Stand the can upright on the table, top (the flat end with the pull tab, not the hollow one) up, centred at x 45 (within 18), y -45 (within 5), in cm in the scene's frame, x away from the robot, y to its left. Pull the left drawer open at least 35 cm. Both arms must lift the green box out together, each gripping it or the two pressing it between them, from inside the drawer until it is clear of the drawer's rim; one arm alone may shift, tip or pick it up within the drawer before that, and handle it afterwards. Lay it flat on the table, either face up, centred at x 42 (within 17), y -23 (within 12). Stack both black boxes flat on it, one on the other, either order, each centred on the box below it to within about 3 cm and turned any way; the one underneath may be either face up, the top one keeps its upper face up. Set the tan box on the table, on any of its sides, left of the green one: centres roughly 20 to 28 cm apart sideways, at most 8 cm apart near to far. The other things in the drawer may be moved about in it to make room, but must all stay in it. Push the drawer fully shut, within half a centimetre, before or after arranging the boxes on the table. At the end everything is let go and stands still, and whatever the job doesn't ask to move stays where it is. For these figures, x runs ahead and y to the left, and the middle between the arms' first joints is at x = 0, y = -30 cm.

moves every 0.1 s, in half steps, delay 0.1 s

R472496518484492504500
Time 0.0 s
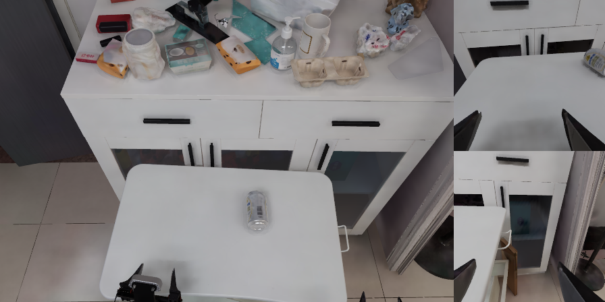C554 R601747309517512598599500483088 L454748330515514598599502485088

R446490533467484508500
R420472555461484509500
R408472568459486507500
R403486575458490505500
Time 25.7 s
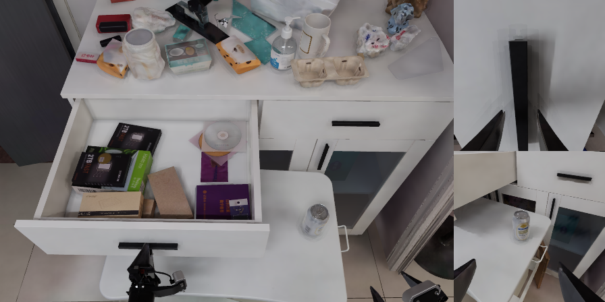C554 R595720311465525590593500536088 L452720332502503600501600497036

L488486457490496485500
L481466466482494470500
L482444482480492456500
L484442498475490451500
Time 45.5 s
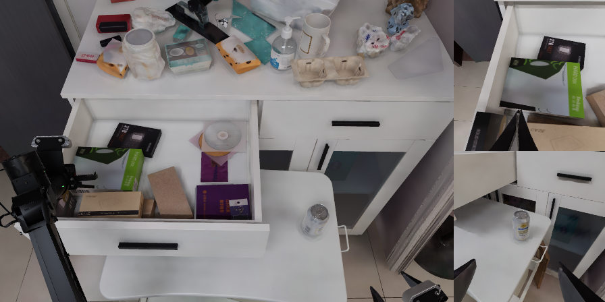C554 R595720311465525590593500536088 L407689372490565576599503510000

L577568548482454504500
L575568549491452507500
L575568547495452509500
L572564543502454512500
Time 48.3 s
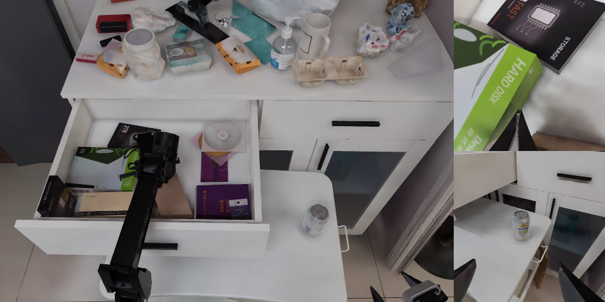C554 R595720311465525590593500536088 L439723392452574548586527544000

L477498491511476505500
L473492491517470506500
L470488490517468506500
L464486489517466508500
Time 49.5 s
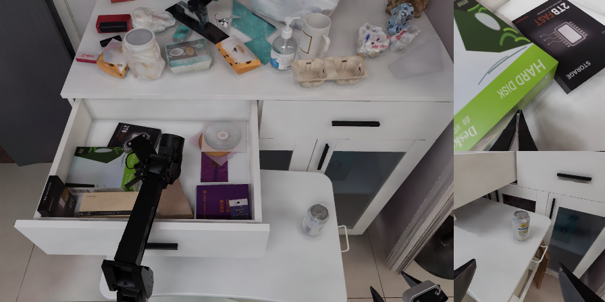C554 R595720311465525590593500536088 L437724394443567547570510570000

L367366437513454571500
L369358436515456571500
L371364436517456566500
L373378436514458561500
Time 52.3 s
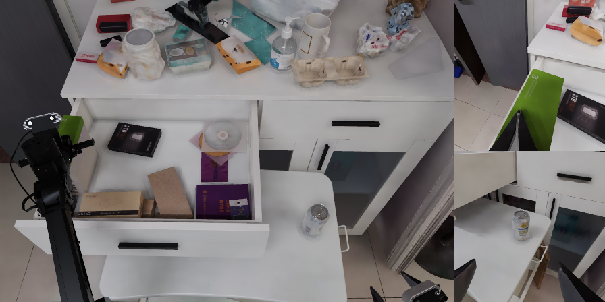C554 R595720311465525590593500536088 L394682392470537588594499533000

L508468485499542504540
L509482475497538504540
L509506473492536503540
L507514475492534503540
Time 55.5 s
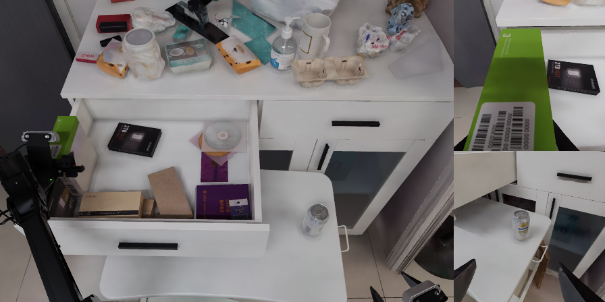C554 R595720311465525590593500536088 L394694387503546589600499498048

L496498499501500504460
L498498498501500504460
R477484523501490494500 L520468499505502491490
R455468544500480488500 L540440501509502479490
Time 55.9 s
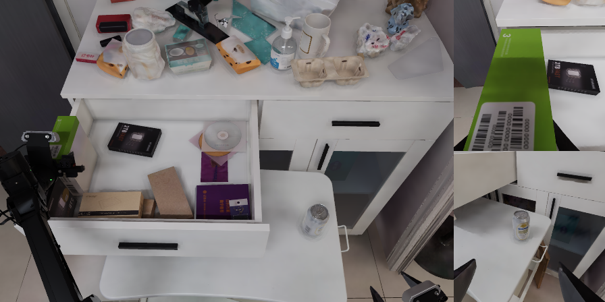C554 R594720311463526589593500538088 L394694387502546589600499498049

R438448567501478480500 L561426502512502466490
R428442580503478477500 L575412506519504461490
R422442585507482479500 L572422511519500459490
R422444585508484481500 L564434508515496458490
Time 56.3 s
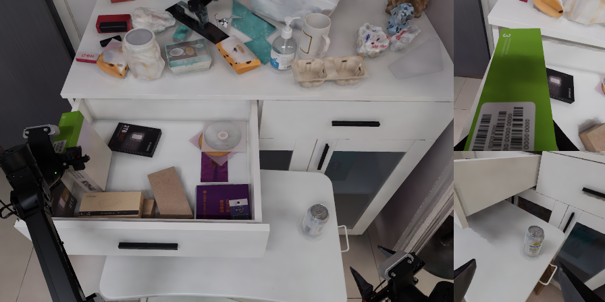C554 R582713322452530583585492552088 L401690387507547588598480503049

R420442583510486481500 L557438505513492458490
R418442583512488480500 L555436503513490460490
R416444584512490482500 L557434503515490460490
R416446582512492484500 L555436503515490458490
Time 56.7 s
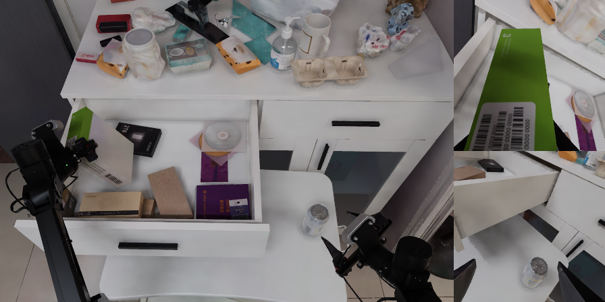C554 R563702341445533577575478562088 L412688390514546588585449513049

R416450580512494486500 L555440507513492458490
R413450578514494486500 L556444509511492458490
R411452578514496486500 L558452513507496459490
R411452576517496488500 L562458514506500457490
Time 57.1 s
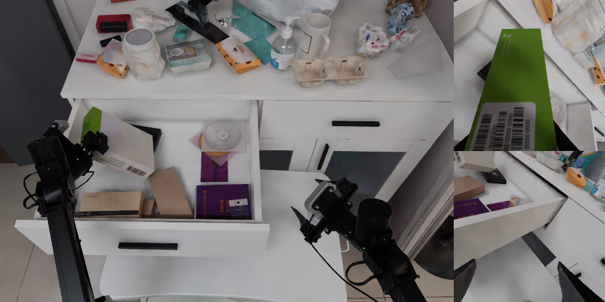C554 R547694355443532576569468565088 L420687391518545587569431522049

R406458571517498488500 L565470518502506455490
R402462567517500490500 L567482521500512454490
R394476554519502487500 L574490523496518454490
R391488546520504485500 L579488518496522456490
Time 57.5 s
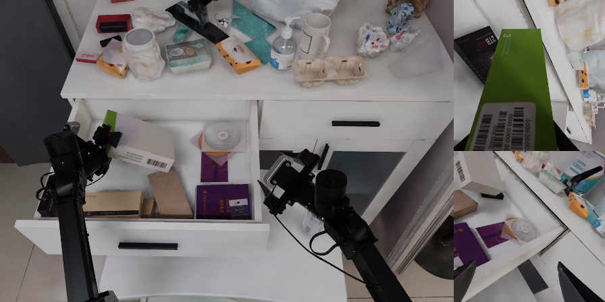C554 R524685371443527577563454563088 L431691395530547583544416532049

R399510533527500472500 L590486510494526456490
R413528526529496462500 L599484503492530457490
R442538516531490456500 L608480494491532463490
R461540507530486452500 L611480486489534465490
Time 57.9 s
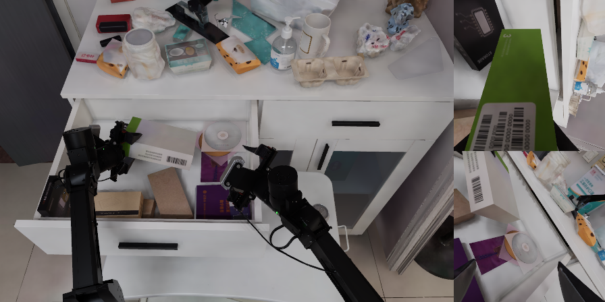C554 R504691377444526579550435557088 L445698398548548573526413541049

R476538501526484452500 L600472477494530472490
R479544497520482453500 L587466472499524478490
R480532505512488470500 L571458471506518483490
R484516514504496487500 L563454470510514487490
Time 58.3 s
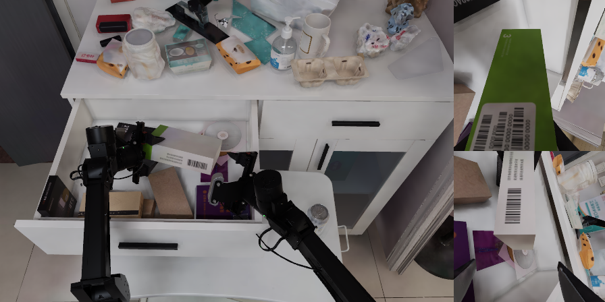C554 R499699377444531576523417551088 L459702396560550562520415550049

R491500511 L558444468515512490490
R498492502 L557438470519510491490
R500490498 L553442471519508491490
R500492498 L551446473517508494490
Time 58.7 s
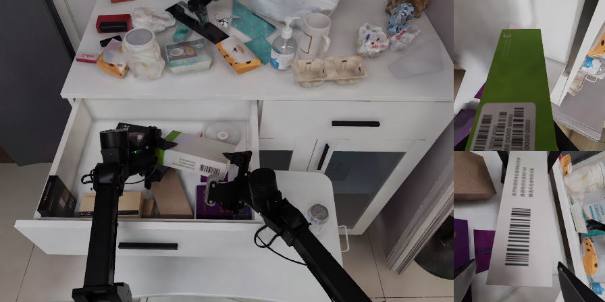C554 R497701379444533576519416550088 L468701392563550560519416551049

R502494500 L547446476517506494490
R500494500 L544446478517506494490
R500494498 L530446484517506492490
R502494498 L519448491517508492490
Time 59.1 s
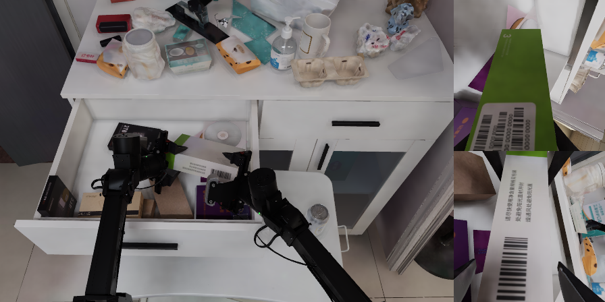C554 R497701379444533576519416550088 L474701388562550560519416551049

R502494498502500500460 L509452495517506494490
R502494498502500500460 L509456495516506496490
R502490498502500502460 L508464497514504496490
R499490496500498500460 L504468497512504496490
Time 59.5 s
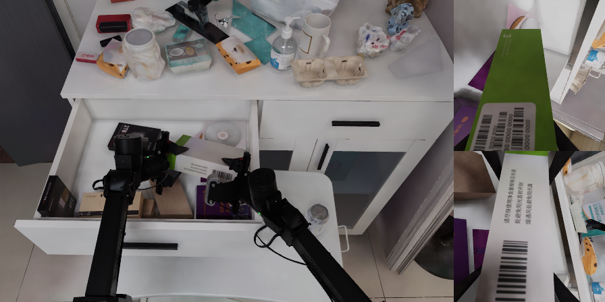C554 R497701379444532576519415550052 L475701388562551560519416551049

R499492494500498500460 L500472502512502498490
R499490494500498500460 L498478502510500501490
R497490494502498502460 L500476502510500501490
R499490494 L498474502512500500490
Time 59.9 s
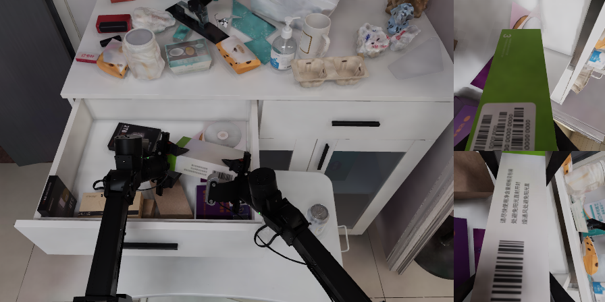C554 R497702379444533576519416551049 L475702388562552559519417553049

R499486496 L499472504514500500490
R501482496 L501468504514502500490
R501478496 L501464504514502500490
R501478496 L501464504514502500490
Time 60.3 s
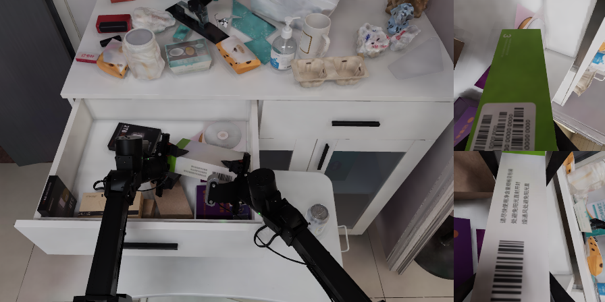C554 R497703379444534575520417552049 L474704388561553559519418554049

R501478496 L501464504514502498490
R501480496 L503466504514502498490
R501480496 L503466504514502498490
R501480496 L503466504514502498490
R501480496 L501466504514502498490
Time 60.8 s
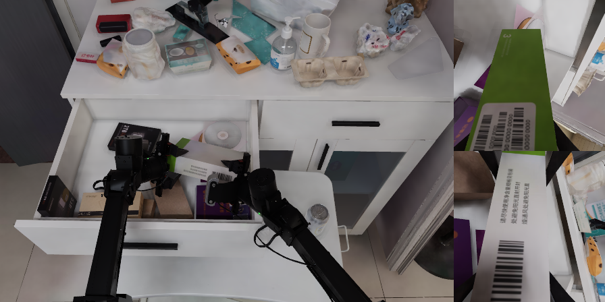C554 R497703379443534575520417552049 L474703388561553559519418554049

R501482496 L501466504514502498490
R501484496 L503466504514502500490
R499484496 L503466504516502500490
R503474492510500499490 L498464500518500500490
R504464487514500496490 L498462498520498499490
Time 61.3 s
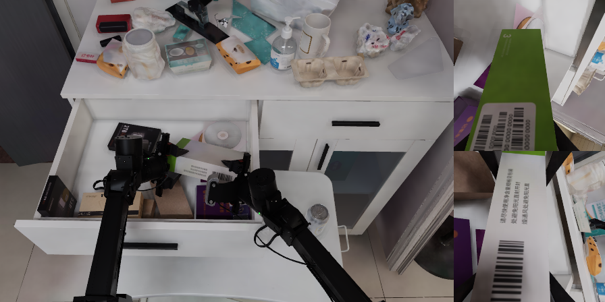C554 R497703379444534575519417552049 L475703387561553559519418554049

R508446481522498495490 L501444492528498498490
R509434479529498492490 L502428488534496496490
R511424474533498492490 L504416485540496495490
R511418474537498491490 L506412485542498495490
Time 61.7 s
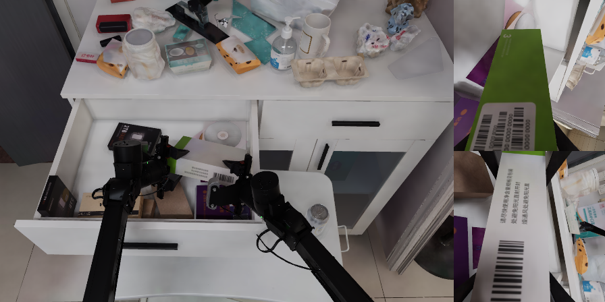C554 R498698376444529578516412544049 L476698384563545564516413547049

R513420474537500491490 L506412485543498492490
R513422474537498491490 L506412483543496492490
R513424474535498491490 L506416483539496493490
R511426476533498492490 L504416485538496495490
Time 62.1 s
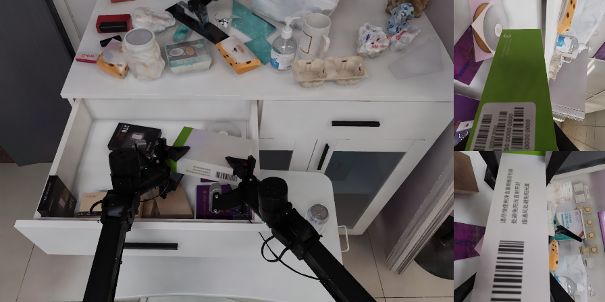C554 R500688373445520581511405530049 L478689381564531570511406532049

R507436479529498492490 L502426488534496496490
R506446481526498495490 L499436490530496496490
R504448485520498499490 L497452494522496499540
R502444488519498504490 L496464499518496500540
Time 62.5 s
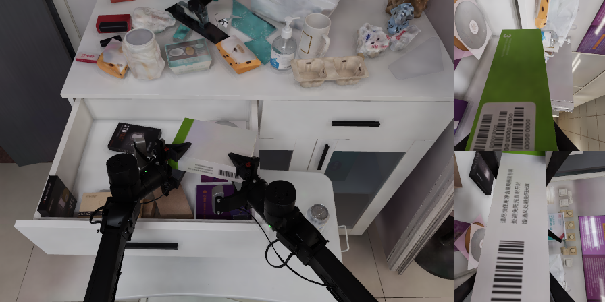C554 R502679370446510583506401516049 L480680378565518573507402518051

R504440487517498508490 L494472499514496500533
R508424487520498516490 L494478501510496501513
R541412487522498515490 L473482475506496501500
R573402484524498515490 L451480450506496503500
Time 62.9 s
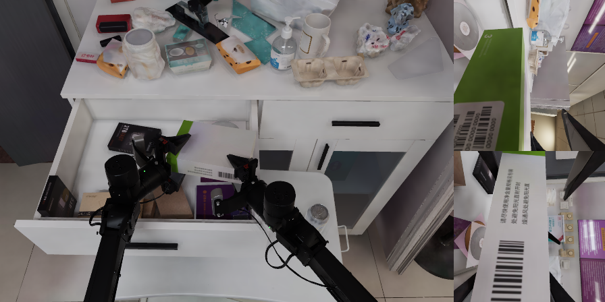C554 R502680369446511583502401515049 L480677378565515574506401514087

R614408479524502515490 L435476432507496507465
R642420477522508515490 L434480430506496511465
R643444465515510520490 L416492444506490529479
R629458453514510526490 L398504457504484546500
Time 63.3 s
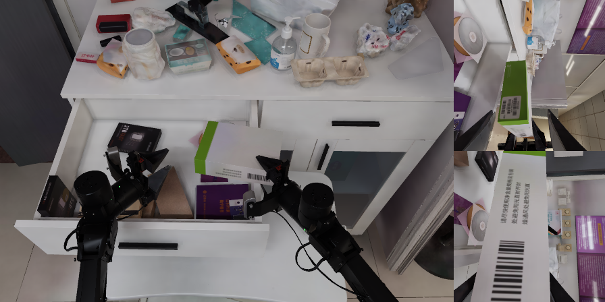C554 R523679367446511584502401515049 L466672366561514578510401510055

R609462437512506533490 L396514473506486558500
R602460432515504536490 L401522483508488563500
R604466434515508534490 L406532492507494566500
R605474438514510532490 L405532496505496568500
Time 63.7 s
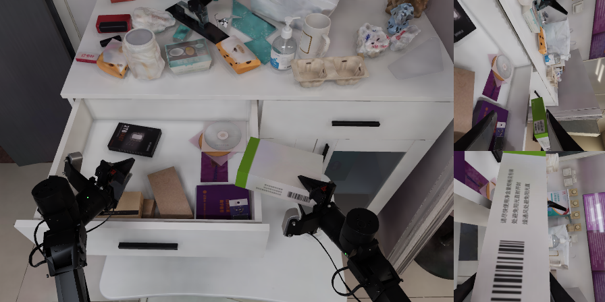C554 R545687356452513587513403522049 L445672361544528585541409508054

R595492439512508527490 L405530496503500570500
R585508439507504521490 L405532496501500570500
R568524437504498514490 L405534496499504569500
R558534436503496510490 L403532497495506569500
